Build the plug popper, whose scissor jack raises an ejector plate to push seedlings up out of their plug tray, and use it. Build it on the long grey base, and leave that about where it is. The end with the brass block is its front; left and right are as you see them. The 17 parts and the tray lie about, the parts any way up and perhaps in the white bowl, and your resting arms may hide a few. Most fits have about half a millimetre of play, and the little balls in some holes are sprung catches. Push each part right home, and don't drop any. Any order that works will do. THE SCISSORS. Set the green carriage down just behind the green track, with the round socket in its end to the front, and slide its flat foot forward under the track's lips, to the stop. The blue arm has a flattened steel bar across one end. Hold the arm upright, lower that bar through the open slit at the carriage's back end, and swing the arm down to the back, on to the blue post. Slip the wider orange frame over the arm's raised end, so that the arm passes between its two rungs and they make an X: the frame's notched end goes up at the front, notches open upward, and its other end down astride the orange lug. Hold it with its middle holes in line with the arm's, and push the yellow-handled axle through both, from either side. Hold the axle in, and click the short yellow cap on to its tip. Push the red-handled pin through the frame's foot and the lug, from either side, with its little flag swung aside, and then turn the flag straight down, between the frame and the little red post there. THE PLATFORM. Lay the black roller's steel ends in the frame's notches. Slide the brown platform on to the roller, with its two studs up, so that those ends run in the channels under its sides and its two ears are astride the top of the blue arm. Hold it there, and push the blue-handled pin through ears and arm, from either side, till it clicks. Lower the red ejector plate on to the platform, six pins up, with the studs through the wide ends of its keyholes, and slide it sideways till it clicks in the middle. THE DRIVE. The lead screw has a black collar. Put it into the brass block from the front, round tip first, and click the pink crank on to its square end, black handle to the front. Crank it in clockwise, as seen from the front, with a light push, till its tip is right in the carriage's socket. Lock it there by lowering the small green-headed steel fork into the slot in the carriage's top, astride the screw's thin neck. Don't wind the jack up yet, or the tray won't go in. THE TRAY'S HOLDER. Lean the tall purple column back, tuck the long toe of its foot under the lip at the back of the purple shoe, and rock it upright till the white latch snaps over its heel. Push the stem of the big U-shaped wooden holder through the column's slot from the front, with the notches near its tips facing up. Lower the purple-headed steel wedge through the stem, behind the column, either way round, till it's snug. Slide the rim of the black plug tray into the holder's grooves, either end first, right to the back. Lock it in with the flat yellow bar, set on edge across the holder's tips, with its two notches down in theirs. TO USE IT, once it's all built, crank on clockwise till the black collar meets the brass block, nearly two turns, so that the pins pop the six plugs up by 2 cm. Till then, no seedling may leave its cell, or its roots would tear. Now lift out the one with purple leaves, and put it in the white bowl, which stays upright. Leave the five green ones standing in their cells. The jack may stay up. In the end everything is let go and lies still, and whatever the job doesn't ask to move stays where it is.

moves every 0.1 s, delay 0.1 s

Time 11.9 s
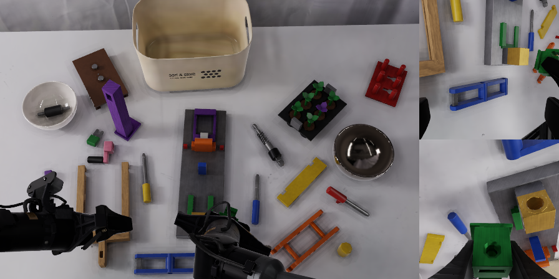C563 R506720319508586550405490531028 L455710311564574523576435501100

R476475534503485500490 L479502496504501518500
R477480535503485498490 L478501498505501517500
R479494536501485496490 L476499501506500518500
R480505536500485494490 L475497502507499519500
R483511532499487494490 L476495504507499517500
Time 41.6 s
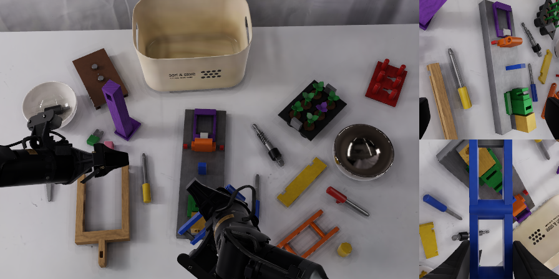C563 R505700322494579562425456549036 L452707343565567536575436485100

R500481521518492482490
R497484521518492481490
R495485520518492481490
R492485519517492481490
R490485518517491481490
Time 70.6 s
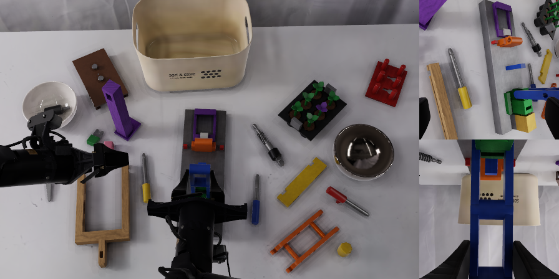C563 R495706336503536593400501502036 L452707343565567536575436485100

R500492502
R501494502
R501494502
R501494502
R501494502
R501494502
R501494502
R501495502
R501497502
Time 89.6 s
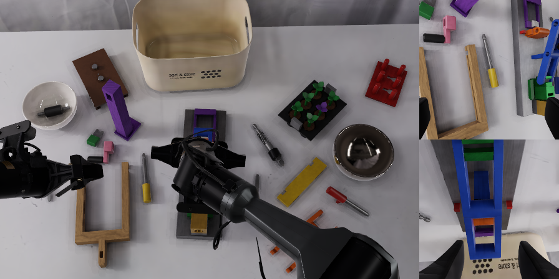C563 R494715353498582558400494506047 L440704335551577538585448493100

R499497498500504504500 L487500493499496504500
R499497498500504504500 L488500494500497504500
R500498498500504503500 L489501494500497504500
R500498497500504503500 L489501494500497504500
R500498497500504503500 L489501494499497503500
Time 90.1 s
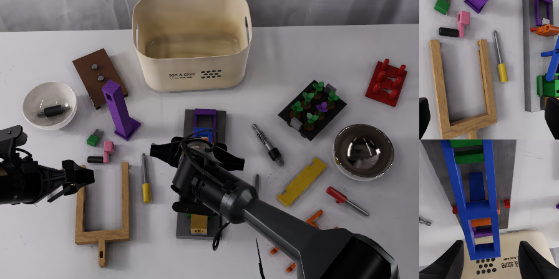C563 R493715353498582558401490511047 L437704332546580538587451497100

R501498498500503502500 L491501497500497502500
R501498498 L494501498
R502498499 L496501498
R502497499 L496501499
R502497499 L496500499
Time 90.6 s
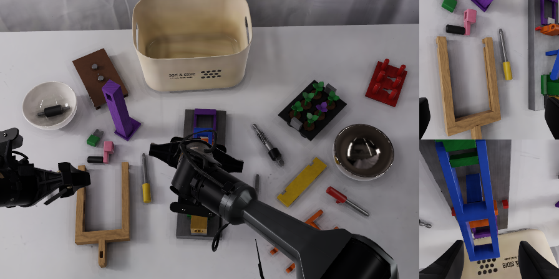C563 R493715352498582558402488513047 L435704331544581539588453498100

R501497499 L497500499
R501497499 L497500499
R501498499 L497501499
R501497499 L497501499
R501497499 L497501499
R501497499 L497501499
R501497499 L497501499
R501497499 L497501499
R501497499 L497500500
R501497499 L497500501
R501498499
hold
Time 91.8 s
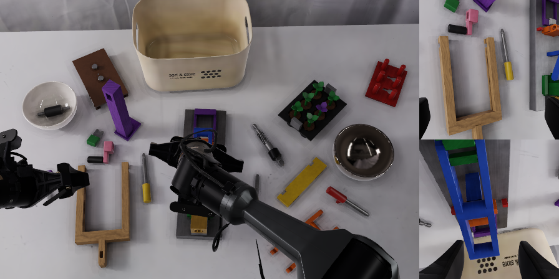C563 R493714353497581558402488513047 L434704331544581539588453499100

hold
hold
R499500498499505504495 L486499492499496505500
R496500497499509507495 L473497485499493510500
R495499497500512509490 L468497481498491512500
R494498497500513511490 L465497479498490512500
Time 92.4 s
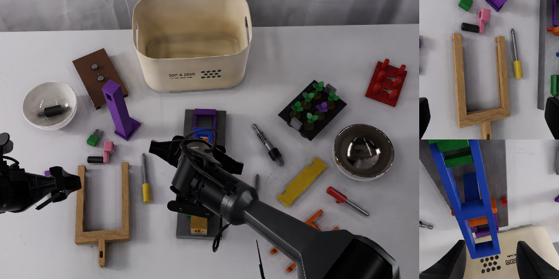C563 R493714352498581558403484519042 L430703328537584541591459503100

R492497497500514512490 L464497477498489513500
R493497498500513511490 L467497479499489511500
R492496498500513512493 L466496478499488512500
R492497498500514513500 L465495477499488512500
R493497498500513512500 L469495480499489511500
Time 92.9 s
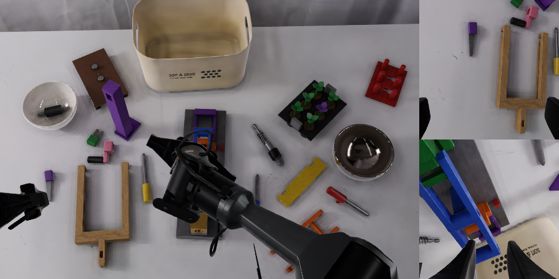C563 R490713351497581558411471536027 L416701319515589543595475518100

R492497498500514512500 L469494478500488512500
R492497497500515513500 L468494476500487512500
R492497498500513511500 L471494479500489511500
R492497498500513512500 L470493478500488511500
R492497498500514512500 L469492475501487512500
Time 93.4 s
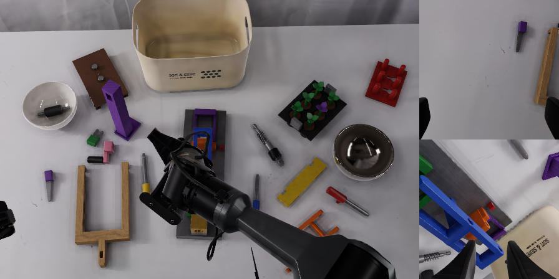C563 R488713349496581559425458552027 L404699309494590543594491534100

R493498499500513511500 L473493478501488511500
R492498499500514512500 L483496487500493507500
R491499498499516514500 L492498496500497503500
R490500497499518515500 L497500500
R490501497499520516500
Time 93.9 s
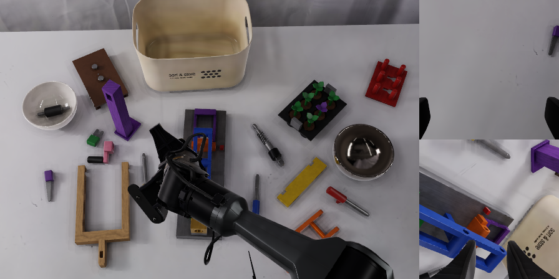C563 R485712348494581559445448565027 L397697302479589541590500544100

R490502497498520516500
R490504497498520516500
R490505497498520516500
R490506496498520516500
R490506496498520516500
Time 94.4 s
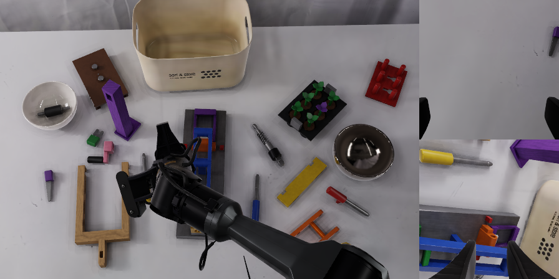C563 R482711346493580559477441578027 L397697302479589541590501544100

R490506496498520516500
R489506497498520515500
R489507497498520515500
R490507497498520515500
R491508497497520515500
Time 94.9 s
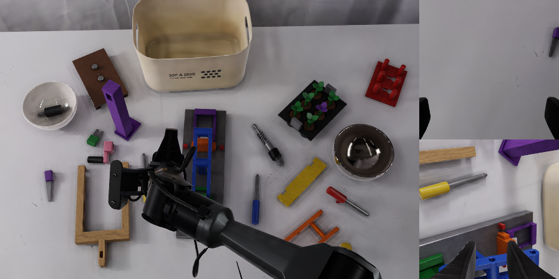C563 R479713343492581558513443581027 L397697302479589541590500544100

R491508497497520515500
R491509497497520515500
R490510496497521515500
R490510496497521515500
R490511495497521514500
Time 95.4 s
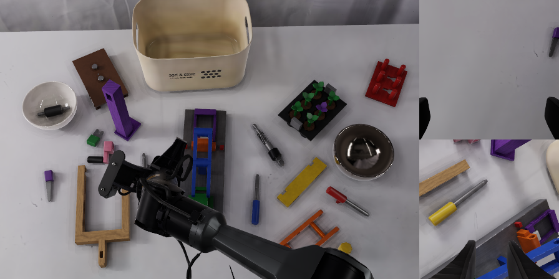C563 R476715342492582557546452575027 L397697302479589541590500544100

R491511496497521514500
R491512495497521514500
R491512495497520514500
R492512496497521514500
R492512496497521514500
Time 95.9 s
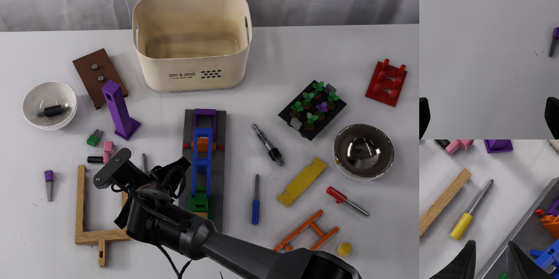C563 R473719338493583555574467559027 L397697302479589541590500544100

R491512496497521514500
R491513495497521513500
R492513495497520512500
R493512495498517511500
R495511496498515509500
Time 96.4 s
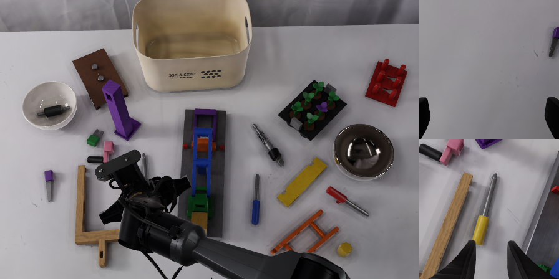C563 R470722336493584554592485536027 L397697302479589541590500544100

R495510497498513508500
R496511497498513507500
R495511498498513507500
R496509498499510506500
R498507499499505503500
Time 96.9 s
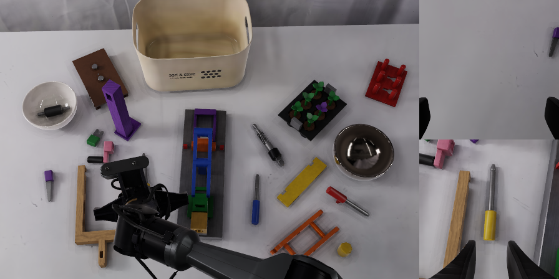C563 R468725334493584553598497518027 L397697302479589541590500544100

R499505500
R500505501
R500505501
R500505501
R500505501
R500504501
R500505501
R500504501
R500503501
